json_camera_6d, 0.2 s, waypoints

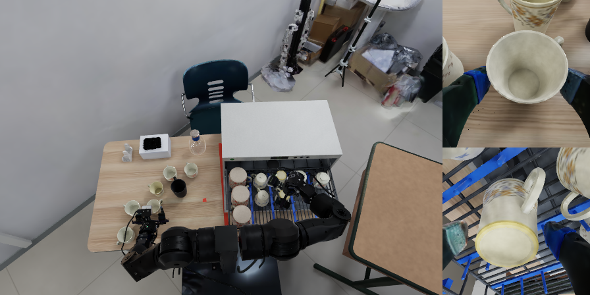R 286 227 1173, -1 49 87, 49 -76 43, 72. L -325 293 1242, -3 -51 86, 100 -5 1, 65. Camera 1263, -2 -49 -87
{"right": {"position": [0.286, 0.227, 1.173], "rotation": [-0.873, -0.429, 0.233, 0.488, -0.762, 0.426], "gripper": 0.072}, "left": {"position": [-0.325, 0.293, 1.242], "rotation": [-0.034, -0.856, -0.516, 0.999, -0.045, 0.010], "gripper": 0.065}}

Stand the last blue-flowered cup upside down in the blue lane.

{"right": {"position": [0.286, 0.224, 1.172], "rotation": [-0.872, -0.431, 0.231, 0.489, -0.764, 0.421], "gripper": 0.073}, "left": {"position": [-0.325, 0.293, 1.242], "rotation": [-0.034, -0.856, -0.516, 0.999, -0.045, 0.010], "gripper": 0.024}}
